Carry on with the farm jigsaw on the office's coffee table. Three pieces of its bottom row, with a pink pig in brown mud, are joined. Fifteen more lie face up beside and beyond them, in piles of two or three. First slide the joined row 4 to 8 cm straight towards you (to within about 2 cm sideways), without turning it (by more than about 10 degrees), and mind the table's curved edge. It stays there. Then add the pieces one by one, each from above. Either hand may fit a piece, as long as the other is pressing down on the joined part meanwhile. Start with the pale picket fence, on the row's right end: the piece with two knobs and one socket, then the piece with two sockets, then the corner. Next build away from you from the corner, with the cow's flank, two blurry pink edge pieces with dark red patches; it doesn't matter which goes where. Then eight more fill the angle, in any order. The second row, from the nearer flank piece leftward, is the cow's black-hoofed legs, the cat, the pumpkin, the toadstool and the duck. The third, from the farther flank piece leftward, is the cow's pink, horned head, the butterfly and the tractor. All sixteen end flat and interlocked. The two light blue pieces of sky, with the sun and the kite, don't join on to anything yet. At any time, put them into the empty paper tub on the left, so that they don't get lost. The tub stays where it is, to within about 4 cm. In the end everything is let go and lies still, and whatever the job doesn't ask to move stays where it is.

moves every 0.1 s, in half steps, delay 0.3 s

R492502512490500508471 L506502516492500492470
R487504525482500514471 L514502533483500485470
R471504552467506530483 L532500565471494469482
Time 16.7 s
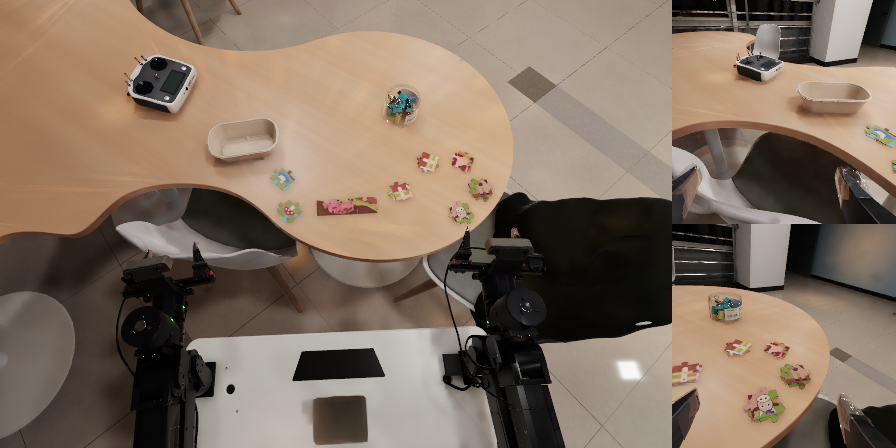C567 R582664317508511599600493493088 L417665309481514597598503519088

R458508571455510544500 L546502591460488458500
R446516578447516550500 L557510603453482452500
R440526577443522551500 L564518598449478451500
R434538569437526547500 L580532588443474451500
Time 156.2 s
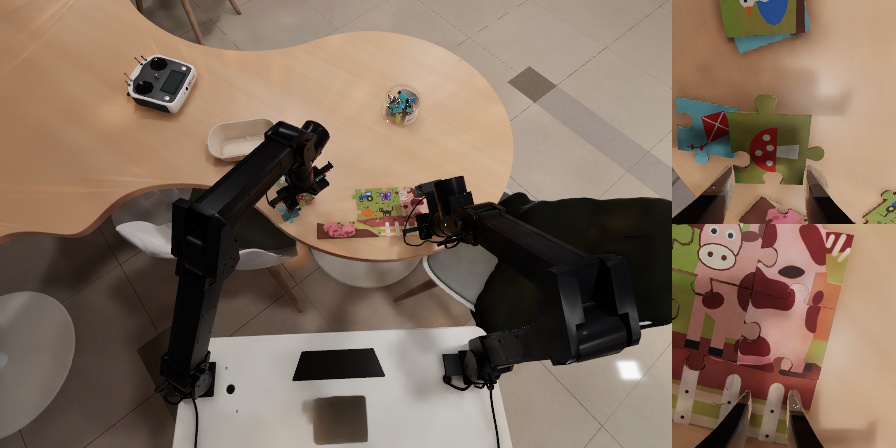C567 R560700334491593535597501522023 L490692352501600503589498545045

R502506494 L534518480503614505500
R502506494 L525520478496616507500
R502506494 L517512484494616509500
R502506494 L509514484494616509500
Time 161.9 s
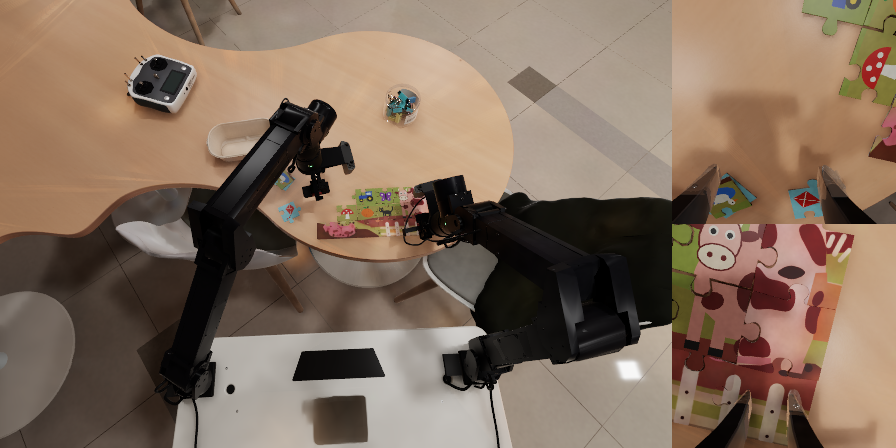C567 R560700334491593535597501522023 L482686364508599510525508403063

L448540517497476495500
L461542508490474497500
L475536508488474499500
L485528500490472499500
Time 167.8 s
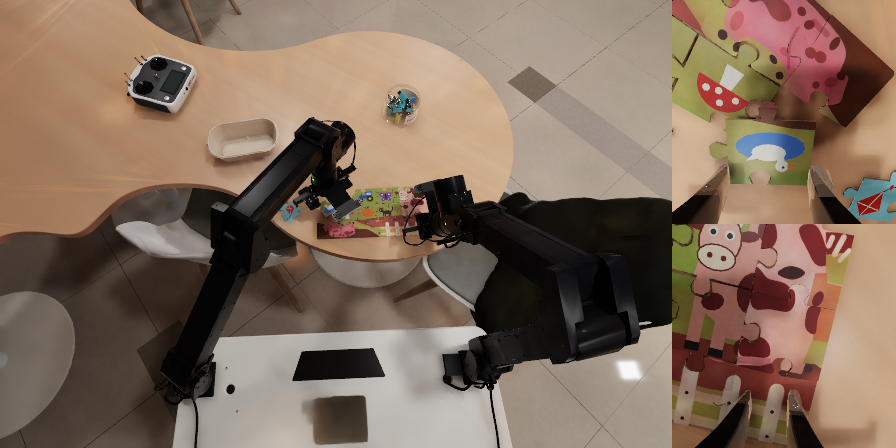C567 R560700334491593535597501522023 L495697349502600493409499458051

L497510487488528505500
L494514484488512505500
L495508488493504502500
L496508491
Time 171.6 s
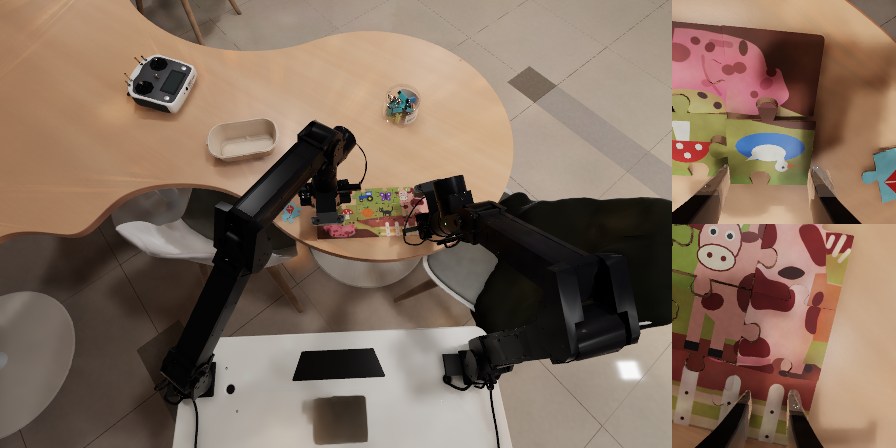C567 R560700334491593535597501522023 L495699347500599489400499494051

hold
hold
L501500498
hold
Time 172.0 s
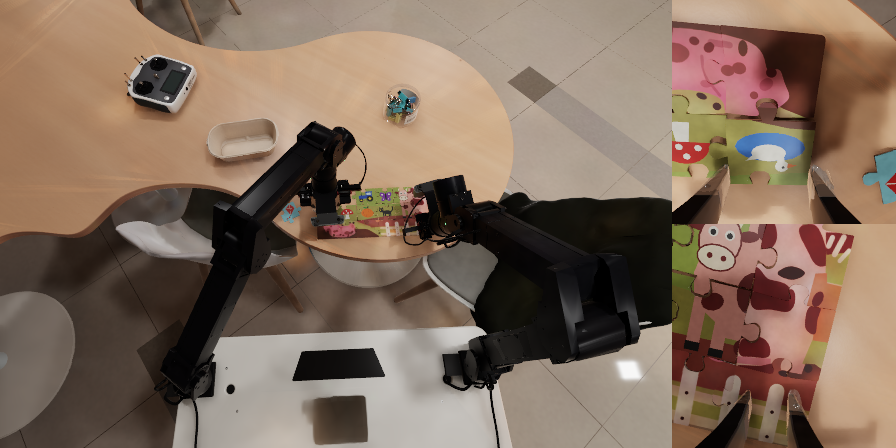C567 R560700334491593535597501522023 L495699347500599489400499494051

hold
hold
hold
hold
hold
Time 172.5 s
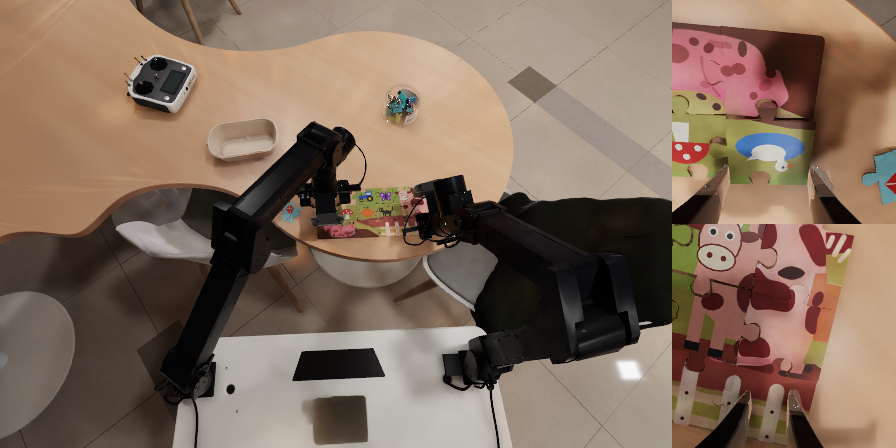C567 R560700334491593535597501522023 L495699347500599490400500494051

hold
L500502500
L499502502
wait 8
L500502500500500500514
L498500499500500500509
hold
hold
hold
hold
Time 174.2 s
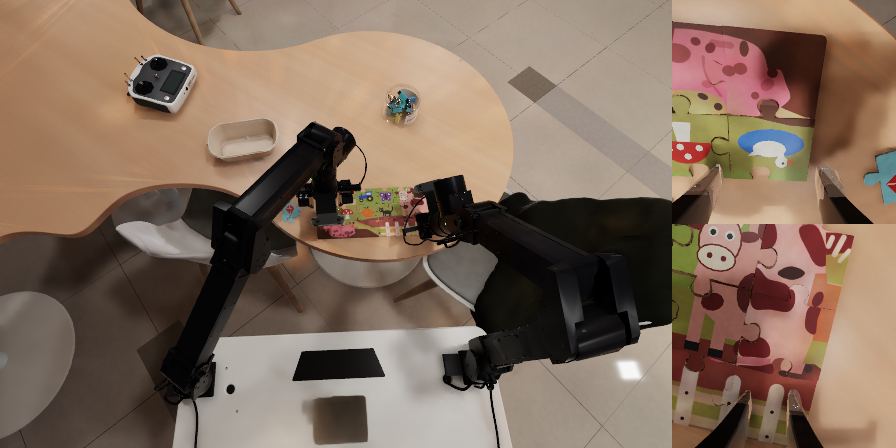C567 R560700334491593535597501522023 L495699347500599489400499494060

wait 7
L502492501500500500507
L500482500500500500507
L475476491506496502500
L451476483512494503500
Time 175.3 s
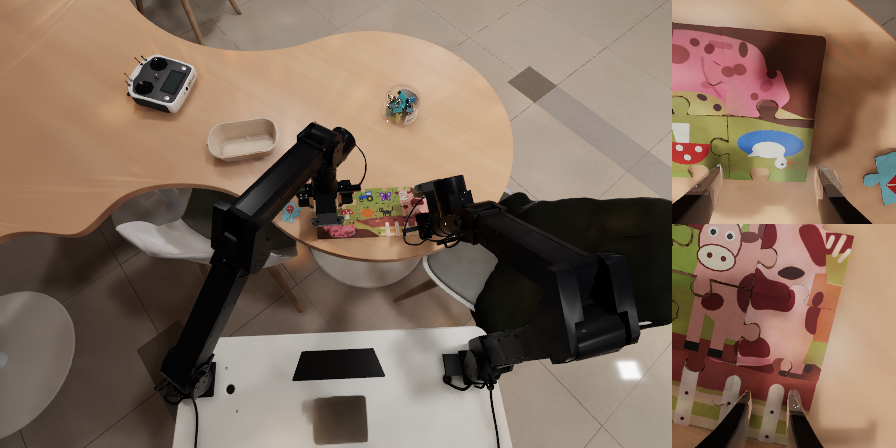C567 R560700334491593535597501522023 L495698347500599490400500494062

L436478499518488501500
L425488517521482499500
L432506523512478501500
L446512525506478502500
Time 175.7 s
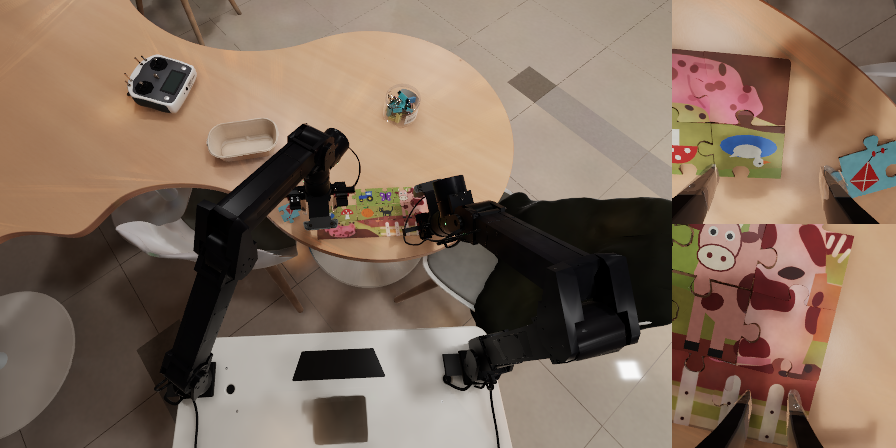C567 R560700334491593535597501522023 L488693343500600495400500491066

L466516518504478501500
L477514508502478501500
L486510505502478501500
L489508501502478501500
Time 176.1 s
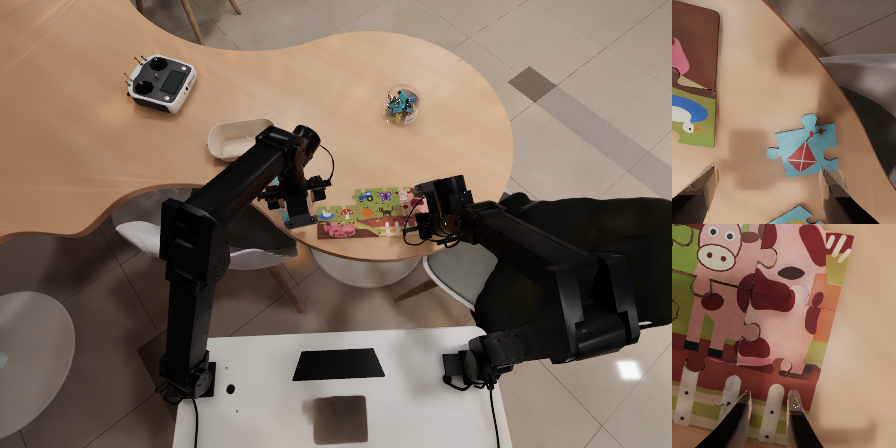C567 R560700334491593535597501522023 L476695347500600499403500477066

L492508500500480500500
L491508502500480500500
L492508500500484500500
L494506500502488501500
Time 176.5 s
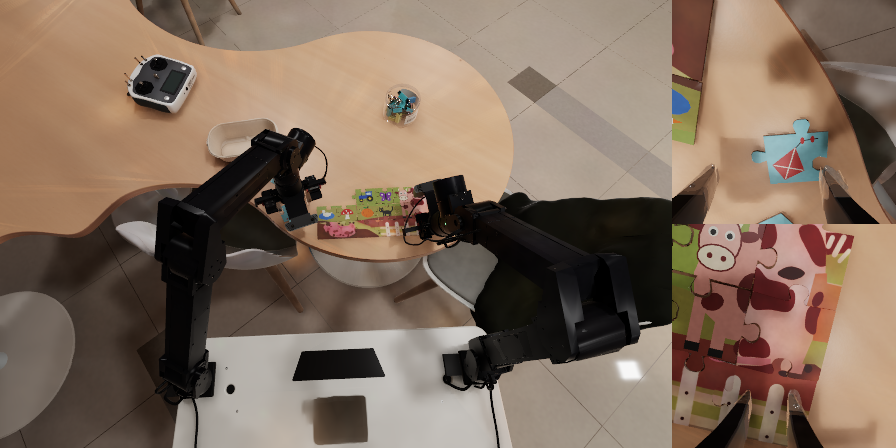C567 R560700334491593535597501522023 L474696346500600499406500465066

L498504501502494501500
hold
hold
hold
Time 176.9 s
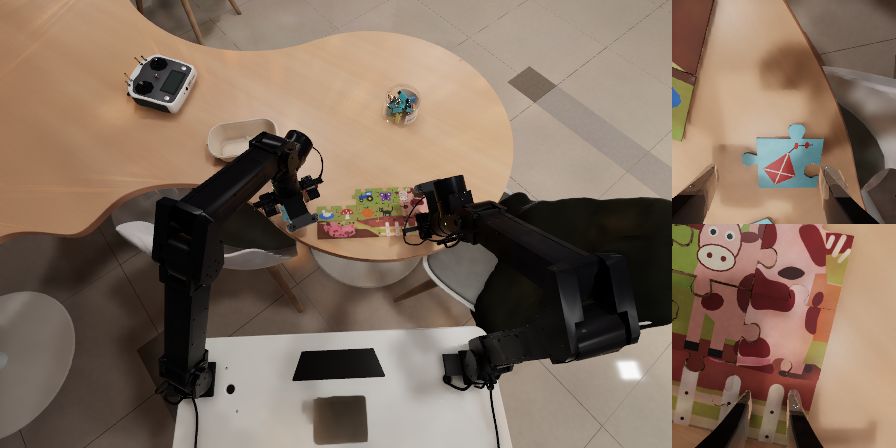C567 R560700334491593535597501522023 L473697346501600500409500459066

hold
hold
L495506496
L494510492500496500500
L495508495
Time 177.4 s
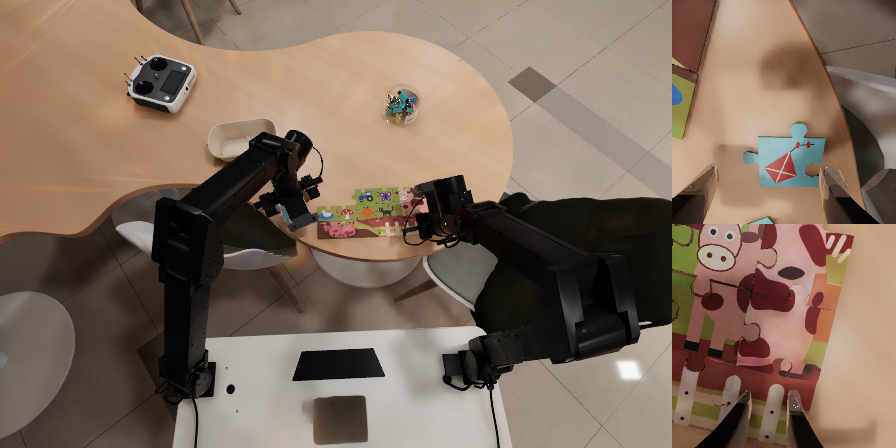C567 R560700334491593535597501522023 L473697346500600500409500458066

L497506497
L495506496500496500500
L497506497
L498504499
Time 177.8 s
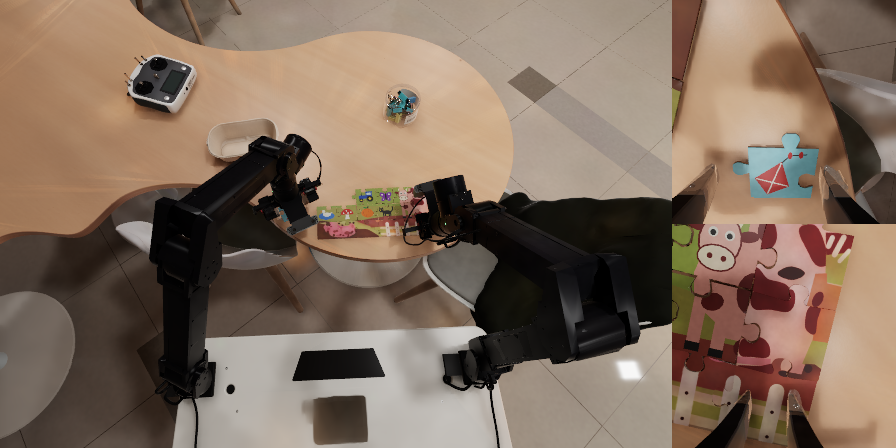C567 R560700334491593535597501522023 L472699345500600500410500457066

hold
hold
hold
hold
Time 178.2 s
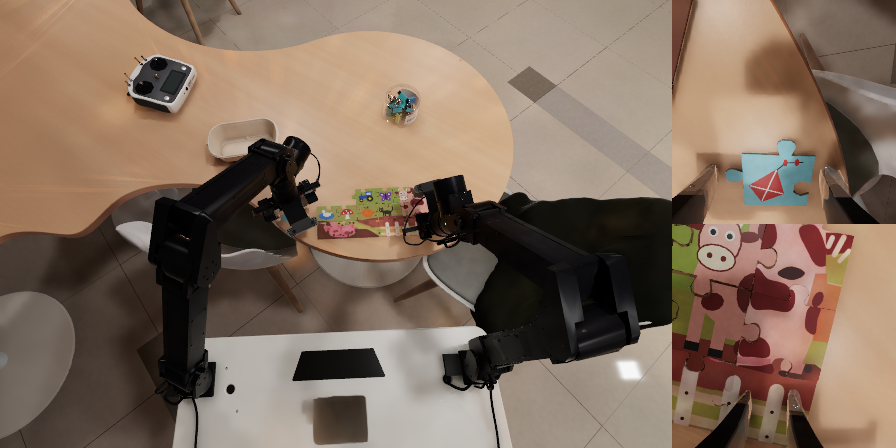C567 R560700334491593535597501522023 L472700344500600499410500456066

L498500499500500500482
L498502499500500500482
L498502499500500500490
L500500500500500500494
L500502500500500500494
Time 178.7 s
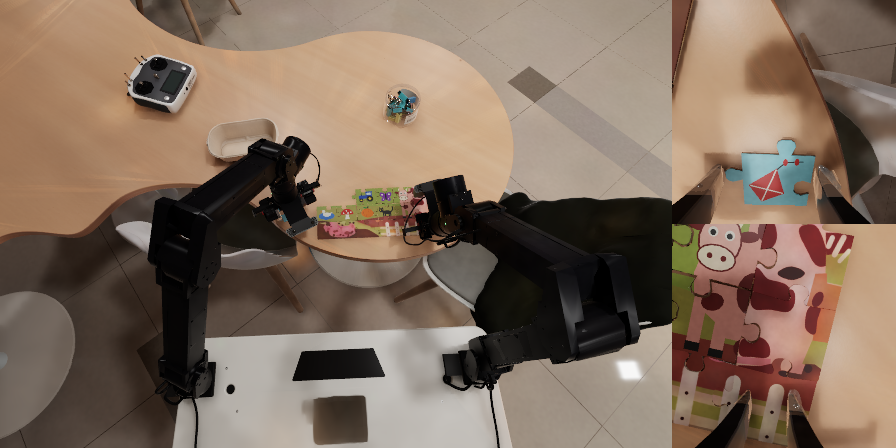C567 R560700334491593535597501522023 L472700344500600500410500455054

L500502500500500500494
L500488500500500500504
L500476500
L494468513504482499500
L489468526506466500500
L475462555514426495500
L463456577519394493500
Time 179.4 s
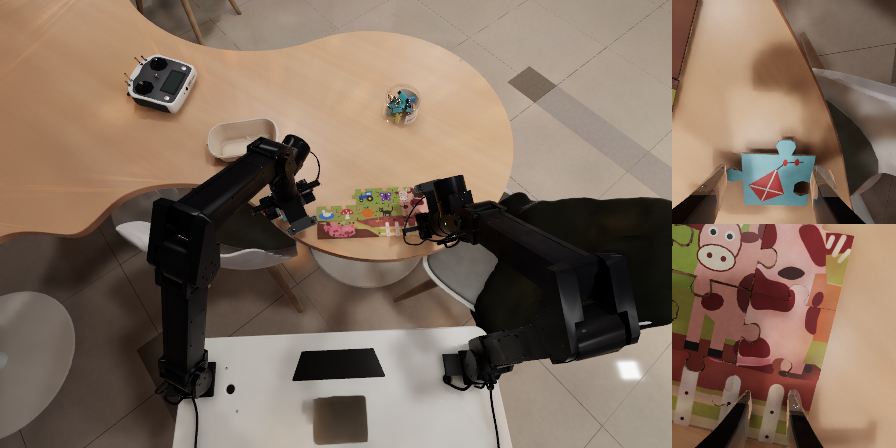C567 R560700334491593535597501522023 L472697346501600502413501450054

L451460588518376486500
L448464585518374480500
L444468582519374474500
L444470584520374472500
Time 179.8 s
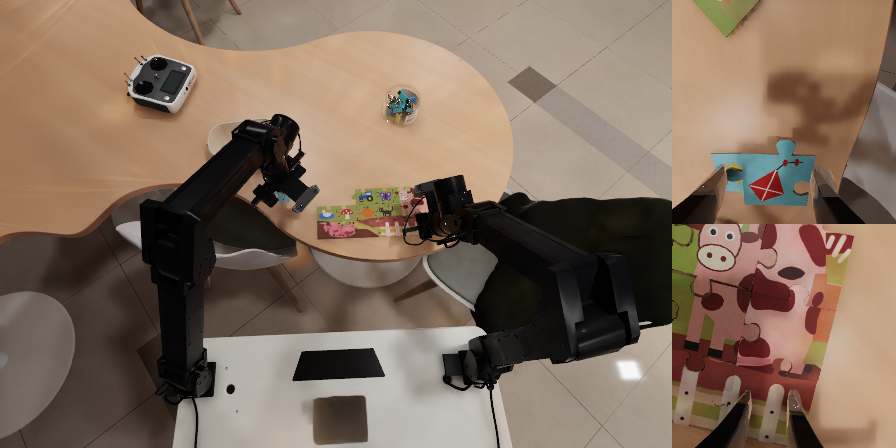C567 R560700334491593535597501522023 L466689359501599513452512413054

L439474587522376466500
L435478586521378462500
L429480586522380456500
L427482584524380451500
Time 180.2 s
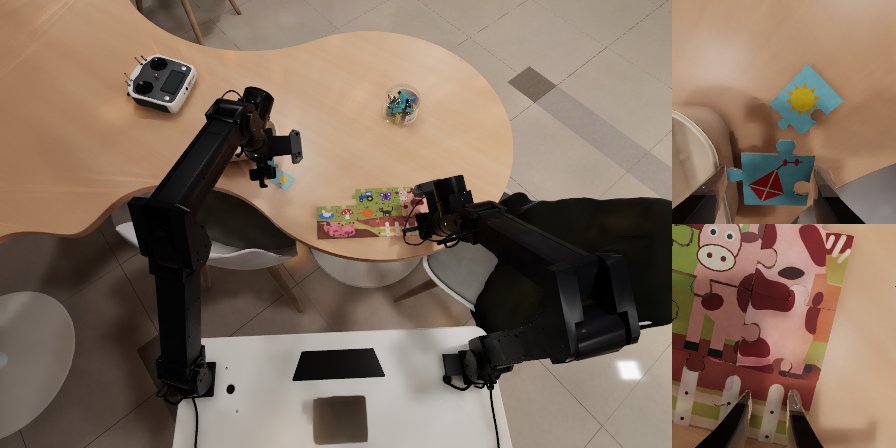C567 R560700334491593535597501522023 L455683375501596527530526408054

L429488578522388448500
L430490576523394446500
L449496557518424457500
L469500539512448470500
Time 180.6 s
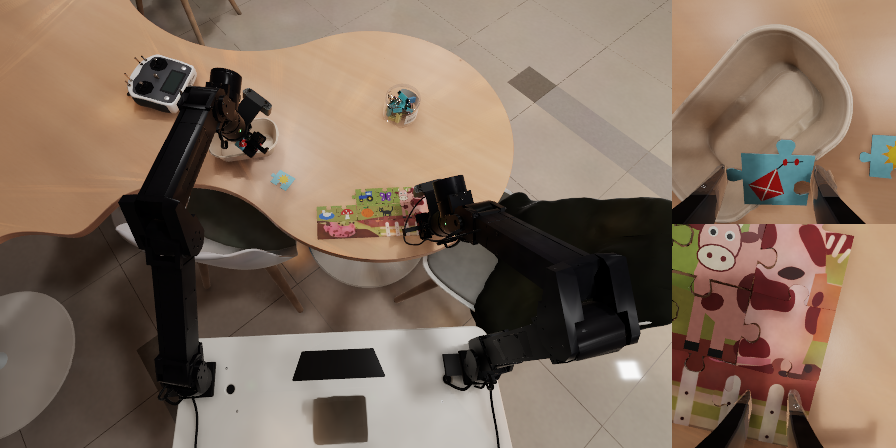C567 R560700334491593535597501522023 L438679391500591542593515467054

L490500522508476486500
L505500514506492493500
L506500508
L506496508
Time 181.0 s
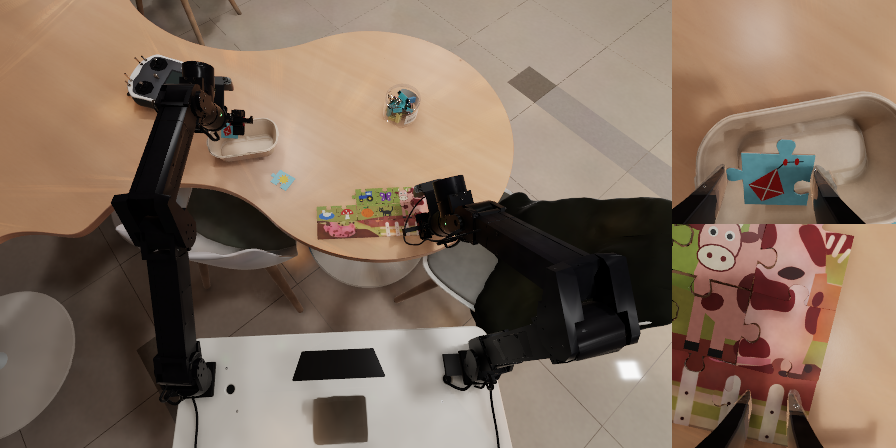C567 R560700334491593535597501522023 L430680397500588547600501497054

L504492507
L504490507
L502494507
L501494504
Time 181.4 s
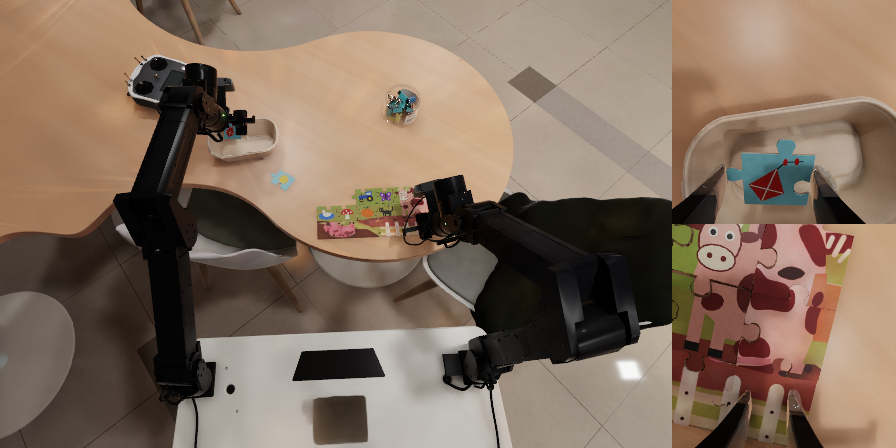C567 R560700334491593535597501522023 L432681397501588547600500497054

L501496502
hold
hold
hold
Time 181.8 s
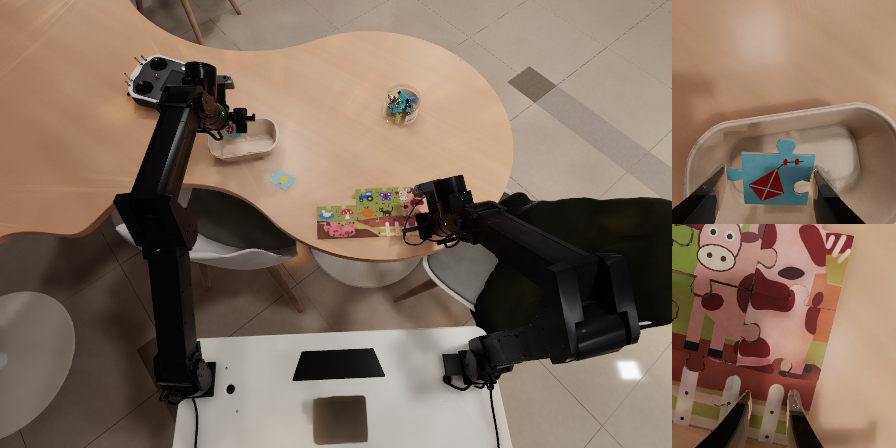C567 R560700334491593535597501522023 L432680398501587548600500497054

hold
L501508498
L499518498
L497534497
L496542499
L496546501
L495546503
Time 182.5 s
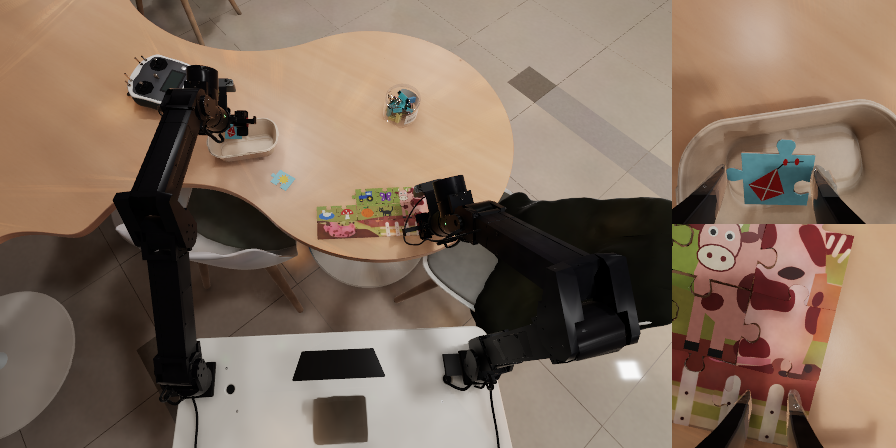C567 R560700334491593535597501522023 L432684397501588548600500497054

L497534503
L497524503
L497510503
hold
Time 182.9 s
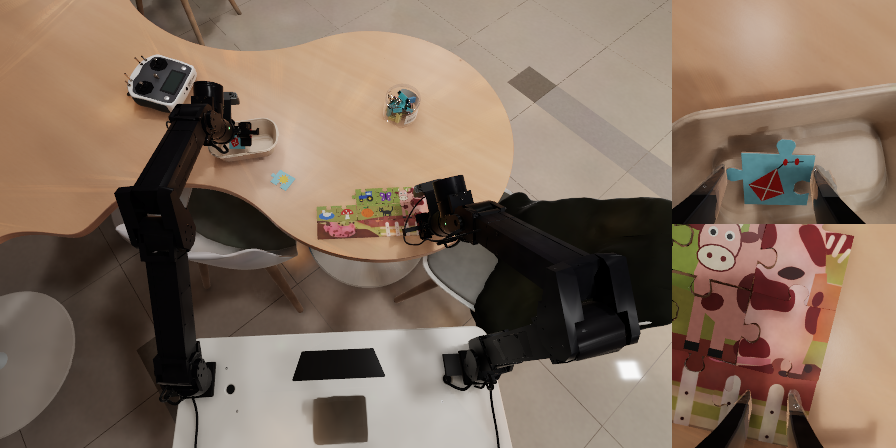C567 R560700334491593535597501522023 L432694397501588548600500497054

hold
hold
hold
L498500499500500500514
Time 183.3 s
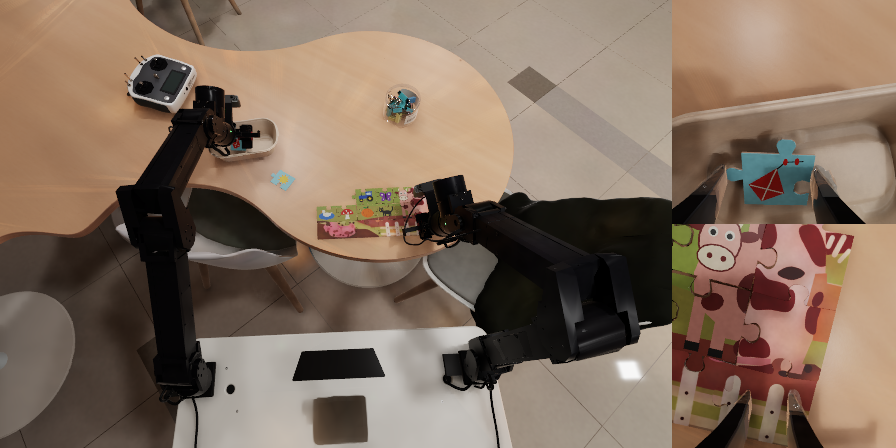C567 R560700334491593535597501522023 L432694397501587549600500497054

L500500500500500500506
hold
hold
hold
hold
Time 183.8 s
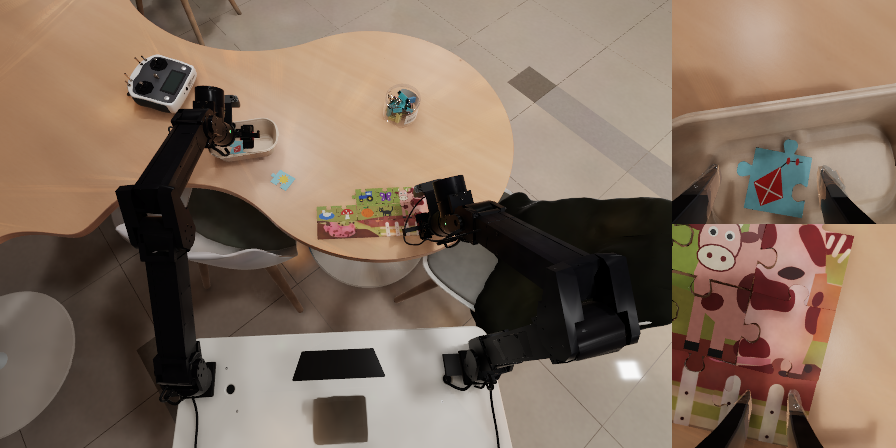C567 R560700334491593535597501522023 L432695397501587549600500497060

L500484500
L502468501
L502458501
L501458498
L502460494
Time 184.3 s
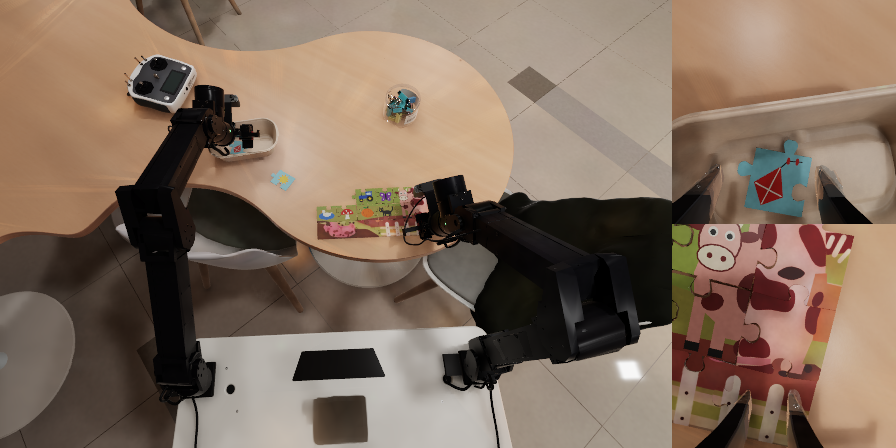C567 R560700334491593535597501522023 L432692398501587549600500497060

L502458494
L517446484491500502500
L534436474486498507500
L563472443478496511500
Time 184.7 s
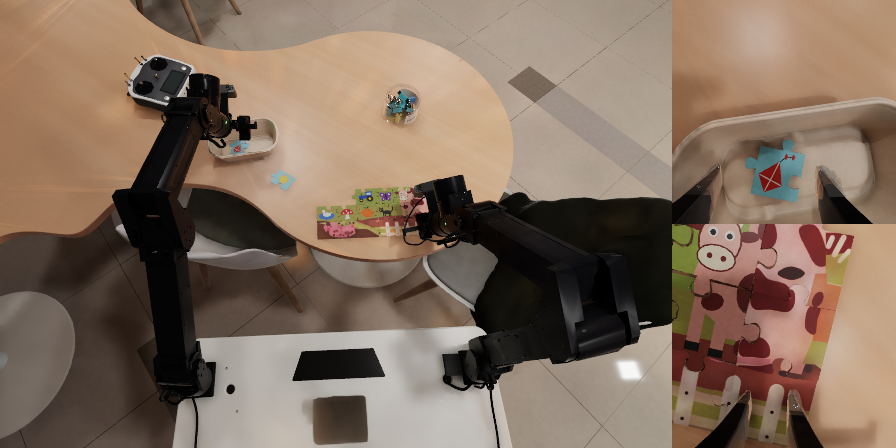C567 R560700334491593535597501522023 L432682398501587549600500498060

L594514414474494514500
L600538407467492516500
L591534417466490518500
L570540432468504518500
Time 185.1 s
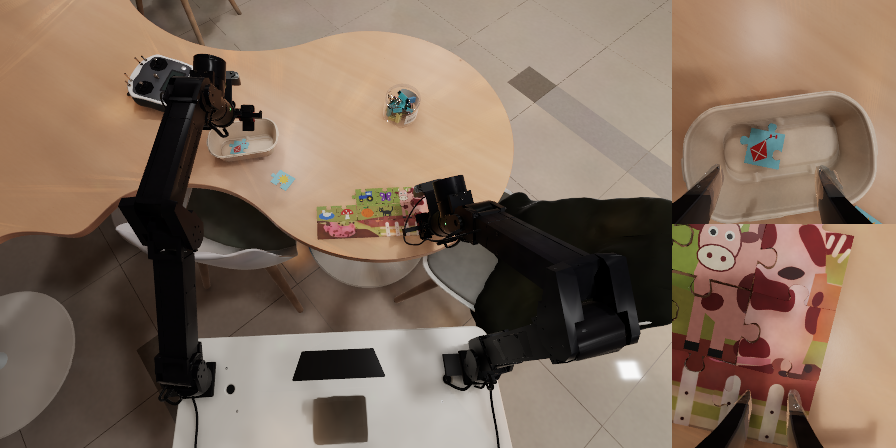C567 R560700334491593535597501522023 L442677390496591540600506498060

L549550443470520521500
L535538464477552525500
L531524477482580526500
L522522487484594527500
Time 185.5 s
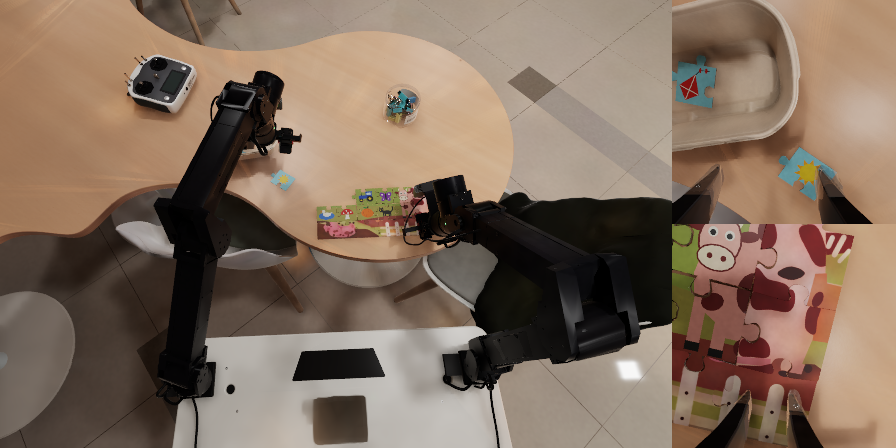C567 R560700334491593535597501522023 L460682377488596525599514491060

L512522493484600529500
L505522497486602527500
L499530496486602527500
L500540494481602526500
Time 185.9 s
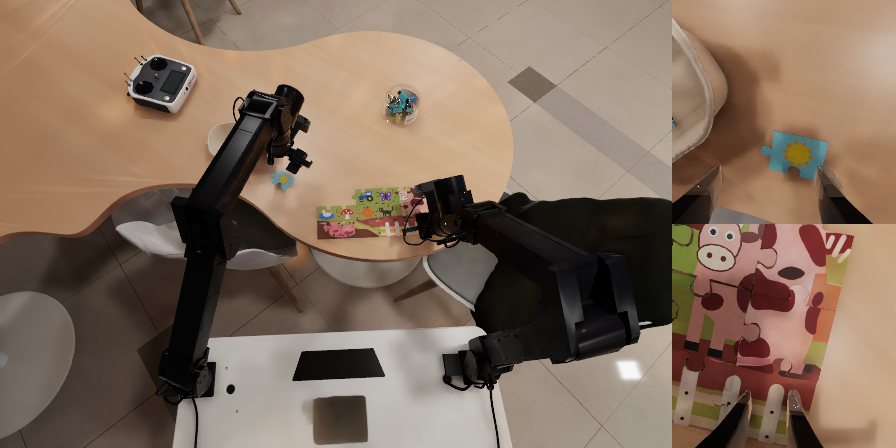C567 R560700334491593535597501522023 L465687374487597521577523441060

L501544496476602527500
L502536492476602527500
L500530485476602527500
L500514485475600524500
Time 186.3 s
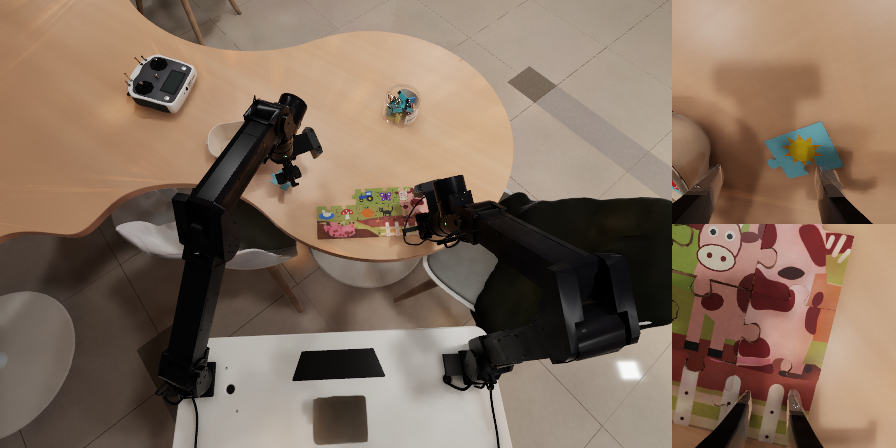C567 R560700334491593535597501522023 L465693374486597519515521404060

L502510486471596521500
L500514484477572517500
L498520479480548513500
L500514485488524507500
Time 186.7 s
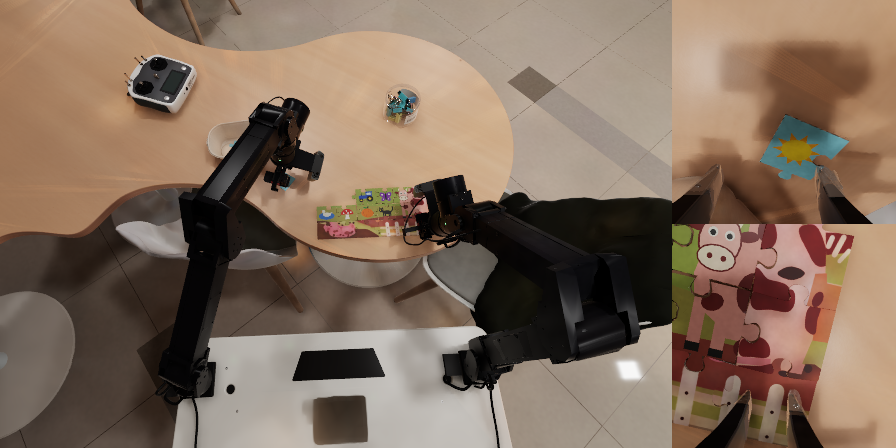C567 R560700334491593535597501522023 L466695373485597517462510408060

L499508489493510504500
L498510491495504503500
L496510491
L498508493
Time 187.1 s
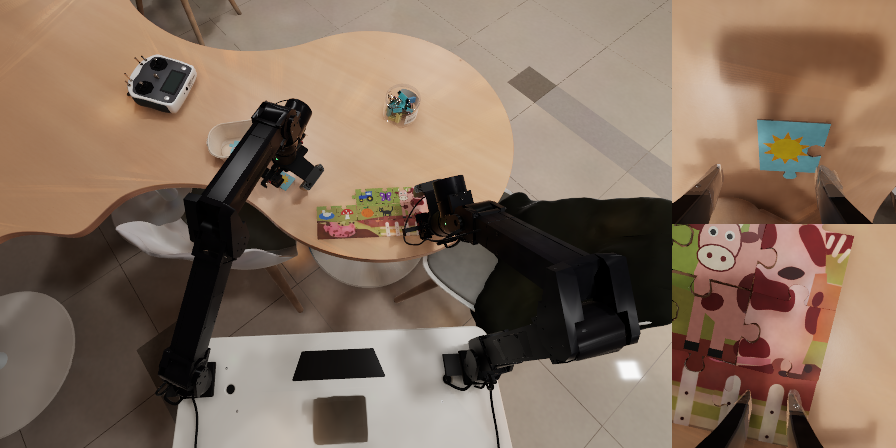C567 R560700334491593535597501522023 L466696372484598513444502417060

L499502496
L499500496
L497504495
L499504496
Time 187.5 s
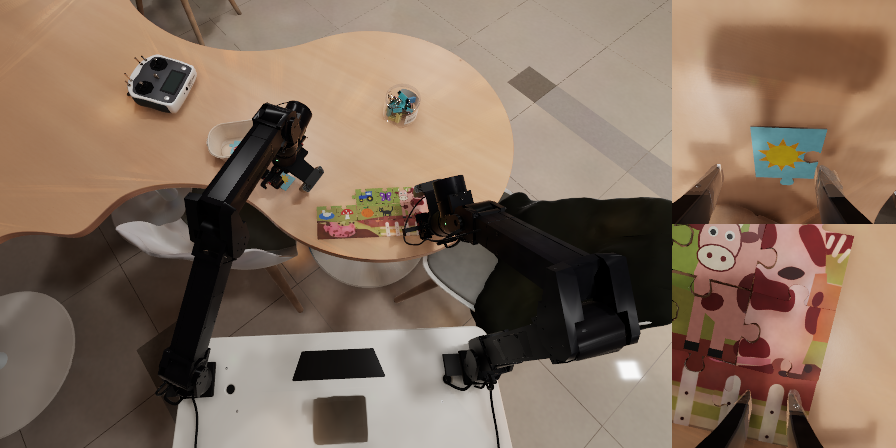C567 R560700334491593535597501522023 L465697371484598513443501418060

L499504498
hold
hold
hold
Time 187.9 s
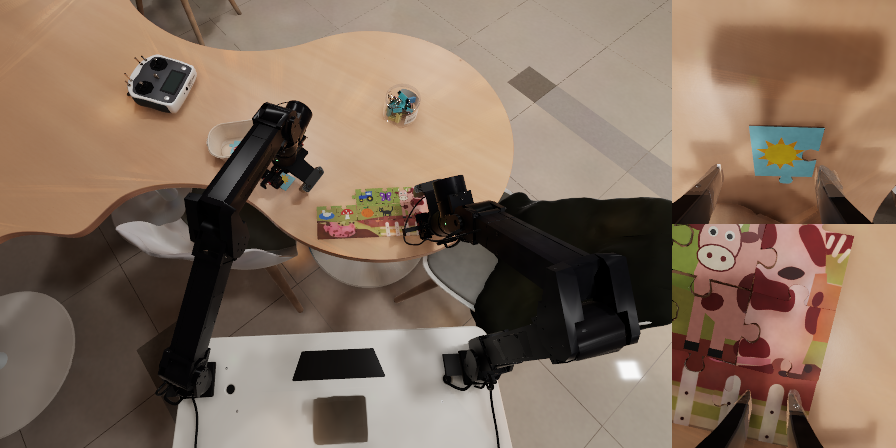C567 R560700334491593535597501522023 L465698370483598511443499418060

L502506492
L503510488
L506502493
L507494498505498497500
L505498495
L505498497
L505498497
